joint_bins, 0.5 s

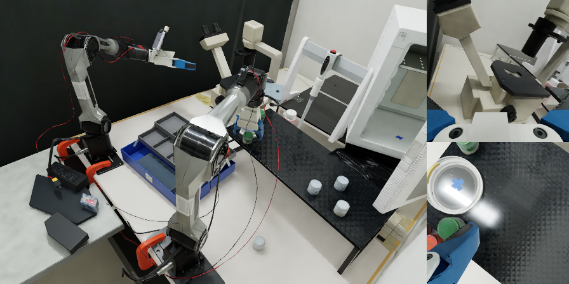R joints 20 88 -87 -1 65 128, 366 -124 192, 36 24 -90, 55 -83 0, 60. L joints 35 90 -55 -90 60 -128, 457 306 218, 86 -48 -16, -38 -83 42, 59. Camera -255 -626 849, 50 54 -67, 77 -63 7

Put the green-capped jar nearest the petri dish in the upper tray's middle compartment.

128 133 129 129 127 128 0 128 128 128 128 128 128 107
